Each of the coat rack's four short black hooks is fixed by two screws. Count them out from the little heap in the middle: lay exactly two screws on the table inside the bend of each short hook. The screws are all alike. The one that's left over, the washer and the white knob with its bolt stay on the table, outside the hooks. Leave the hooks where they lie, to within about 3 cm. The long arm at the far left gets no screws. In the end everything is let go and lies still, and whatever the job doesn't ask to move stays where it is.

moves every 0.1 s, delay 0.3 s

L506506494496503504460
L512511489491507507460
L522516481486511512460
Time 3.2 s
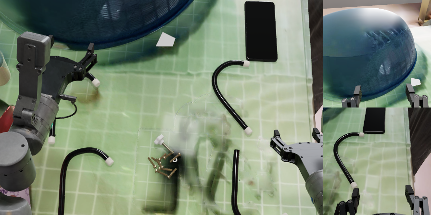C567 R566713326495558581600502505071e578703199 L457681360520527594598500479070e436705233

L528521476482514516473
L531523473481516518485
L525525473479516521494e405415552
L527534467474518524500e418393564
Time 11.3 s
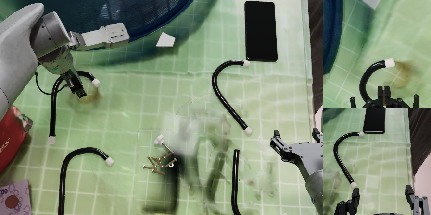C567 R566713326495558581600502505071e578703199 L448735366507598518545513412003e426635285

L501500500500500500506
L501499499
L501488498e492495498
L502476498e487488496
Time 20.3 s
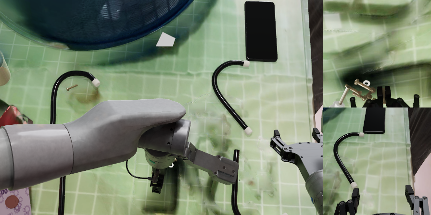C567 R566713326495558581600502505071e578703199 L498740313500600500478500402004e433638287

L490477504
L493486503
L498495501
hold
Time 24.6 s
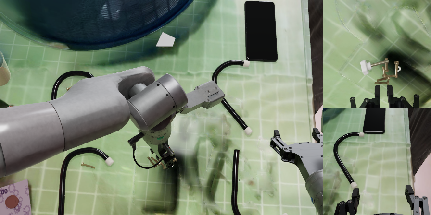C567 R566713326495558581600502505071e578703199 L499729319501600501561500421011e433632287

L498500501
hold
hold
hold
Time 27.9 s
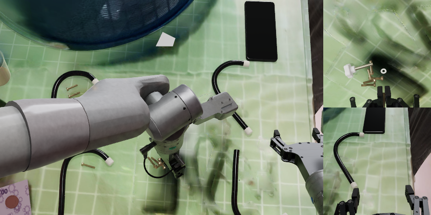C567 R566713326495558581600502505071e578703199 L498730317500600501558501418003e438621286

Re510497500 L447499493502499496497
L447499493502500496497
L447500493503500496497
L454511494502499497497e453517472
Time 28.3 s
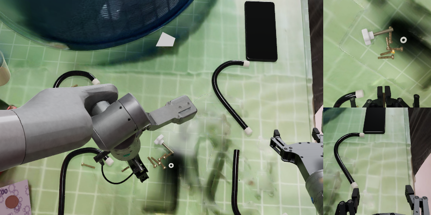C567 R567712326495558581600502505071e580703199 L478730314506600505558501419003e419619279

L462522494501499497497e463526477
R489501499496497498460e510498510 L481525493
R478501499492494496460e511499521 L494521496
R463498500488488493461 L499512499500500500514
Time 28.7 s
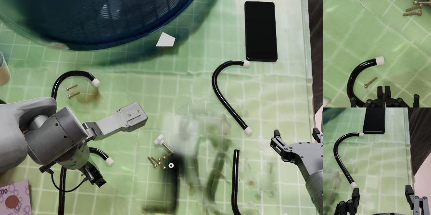C567 R566712326495558581600502505071e581702200 L461732313509599509557502418003e403621271

R451497501485485492480 L499505499500500501510e497511499
R447498500482482488492e555458583 L500500500500500500507e496509497
R442499498479480486500e542448598 L502499499
R438499497477478483500e526438608 L501487500
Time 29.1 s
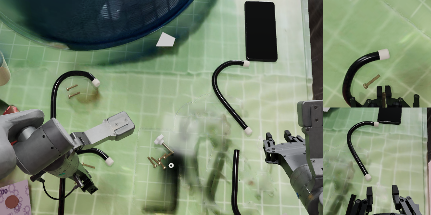C567 R554713325488569571599500517024e589698213 L457739312510599509558501419012e399627268

R437499497475477482500e517413619 L501476500
R438499498475476480500e499400619 L495460509501500498500
R446498501476478479500e475400607 L489451514502500497500
R448501504478479480500e451414589 L477455528506498494500
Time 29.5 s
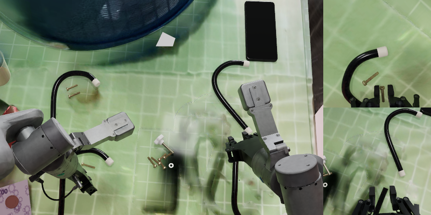C567 R534714323481583553593498536023e598686236 L457736311511599508558500419013e397627267

R448502508481481482500e435416572 L470463535508498491500
R452507509486484487500 L462471537508497490500
R458514506487486489500 L461472538508498489500e481508473
R471513507492490491500e425433515 L461474537508498490500e484512478
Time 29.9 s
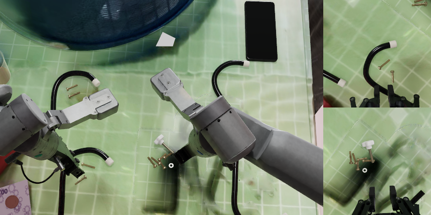C567 R507717320491599514575498566023e584654271 L450718319519597513558500419013e391622257

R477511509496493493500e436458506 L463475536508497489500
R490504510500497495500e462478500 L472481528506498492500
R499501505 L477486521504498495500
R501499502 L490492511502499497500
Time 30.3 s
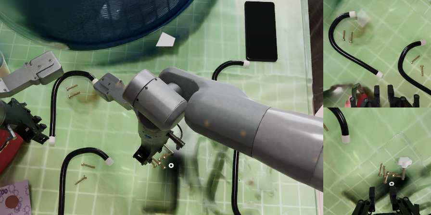C567 R494722319497600500566502575023e563633281 L437709332531592523559500419013e385624249

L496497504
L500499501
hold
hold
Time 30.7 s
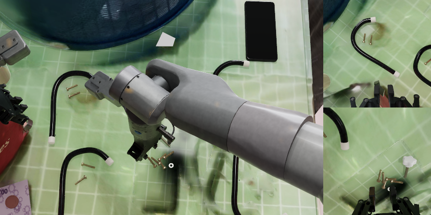C567 R493723321500600500565499576023e555628281 L430705339537589528561500421013e384624247

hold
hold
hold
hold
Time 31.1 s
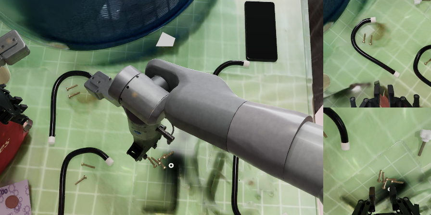C567 R493723321500600500565499576023e555628281 L429705339537588528561500421013e384625247

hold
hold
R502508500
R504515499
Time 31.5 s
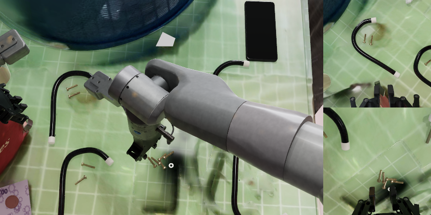C567 R493723321500600500565499576023e555629281 L430704339537588528561500421013e384625247

R506527497
R506535497
R504533497
R502526497e493510500
R500515498e493501500
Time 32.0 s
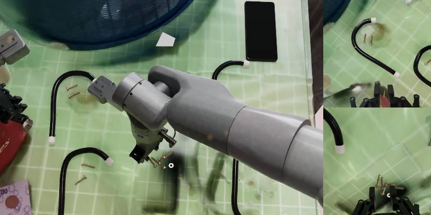C567 R494730322500600501565499576023e555631282 L430704339537588528561500421013e384625247

R502508500
R501504501
R501505500
R500504499
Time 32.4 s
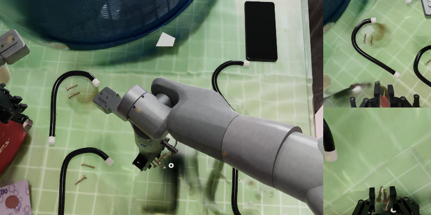C567 R495739321500600500565500576023e553636282 L430704339537588528561500421013e384625247

R500504499
R500503498
R501503498
R501503498
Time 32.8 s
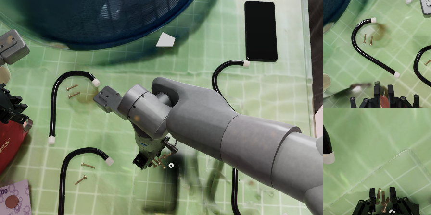C567 R495739321500600501565499576022e553636282 L430704339537588528561500421013e384625247

R501503498
R501503498
R501503498
R501503498499500500479
R501503498499500500479
R501502498500500500487
R501501499500500500494
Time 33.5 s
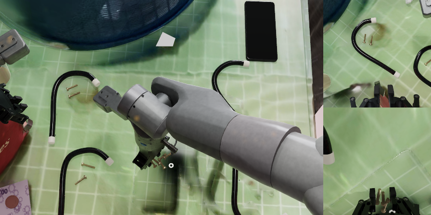C567 R495739321500600501565499576017e553636282 L430704339537588528561500421013e384625247

R501496499500500500494
R501491499500500500494e499489500
R501483499e501483500
R503479499
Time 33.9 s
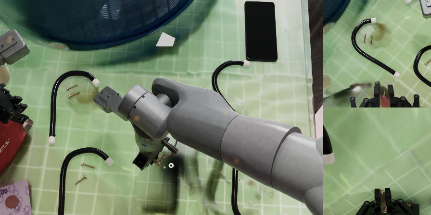C567 R495739321500600500565500576007e553635282 L430704339537588528561500421013e384625247

R508478495
R511477491
R508486495
R502494499
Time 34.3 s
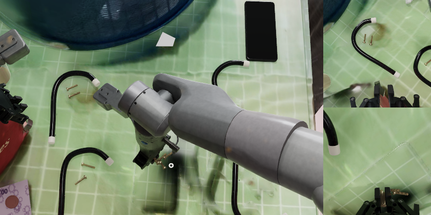C567 R496733320500600500565500576007e554630282 L430704339537588528561500421013e384625247

hold
hold
hold
hold
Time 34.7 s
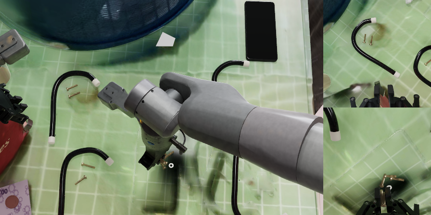C567 R498729318500600500565500576007e560626281 L430704339537588528561500421013e384625247

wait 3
R509500496500496500494
R519500491500493500494
R533500483499488500494
R541500478499484500494
R546500475499483500494e539479488
R547500474499483500494e534473485
R552499476500482498494
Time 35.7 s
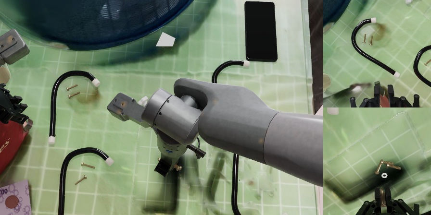C567 R508729314500600501554499584007e568624280 L430704339537588528561500421013e384625247

R551500475500482499494
R550500475499483500494
R551500475499483499494
R543513479500487499494e535507480
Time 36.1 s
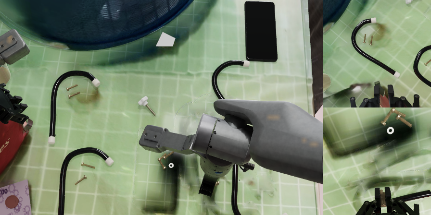C567 R528729304500600501526499596007e585615273 L430704339537588528561500421013e384625247

R535526481499491499494e533523486
R517529485497497500494
R506524492
R502513498500500500514e508520499
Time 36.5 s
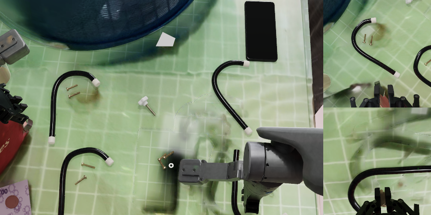C567 R544731298500600502507498600007e596613267 L430704339537588528561500421013e384625247

R502506498500500500507e511517496
R499501498499501501505
R500500498
R500489500
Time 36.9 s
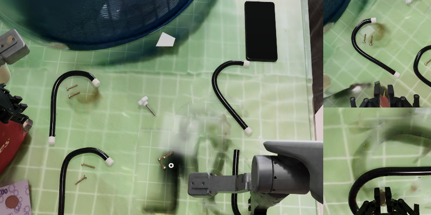C567 R548739296500600501505499600011e600620266 L430704339537588528561500421013e384625247

R500479501e508496492
R487475512501495500500e496493501
R474477520500490500500
R466486528501485500500
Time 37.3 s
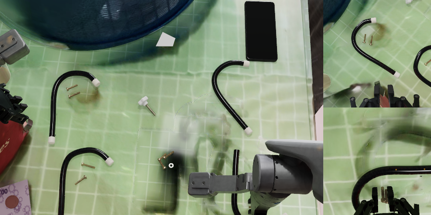C567 R547736295500600500506500600014e601621265 L430704339537588528561500421013e384625247

R464495532501482500500
R463500530500482499500
R463501530500482499500e462509520
R463501529500482500500e464513517
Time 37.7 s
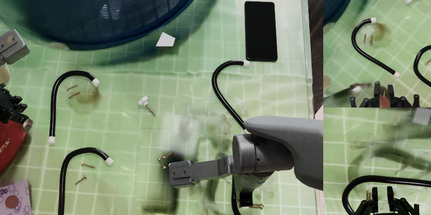C567 R535729304499600500486500599014e592618270 L430704339537588528561500421013e384625247

R461502528500483500500
R463501528501483500500
R464501528500483500500
R474501522500488499500
